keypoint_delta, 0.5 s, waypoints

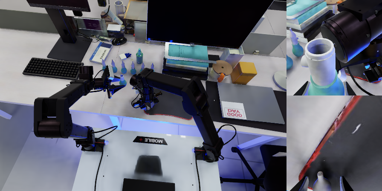R 42 802 374, 10 98 -19, 90 -1 43, 37. L -100 669 454, 94 26 24, 25 0 -97, 38. Camera 819, 1 87 49, 100 -1 0

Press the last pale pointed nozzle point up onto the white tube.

R500499499530500517463501485 L500500500491500537509500464
